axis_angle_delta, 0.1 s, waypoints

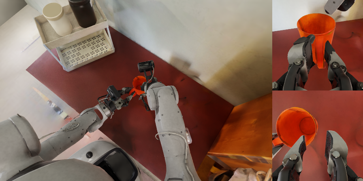R 470 233 199, 26 50 -83, 89 -46 -1, 34. L 384 264 160, 100 -5 -5, -5 -100 1, 15. Camera 232 51 966, 20 24 -95, 76 -65 0

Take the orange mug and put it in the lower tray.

right position: -0.3 -7.4 0.8; rotation: 0.06 0.37 -0.93 15.7; gripper: 7.2
left position: 0.0 2.3 0.2; rotation: 0.01 -0.01 1.00 5.2; gripper: 0.0
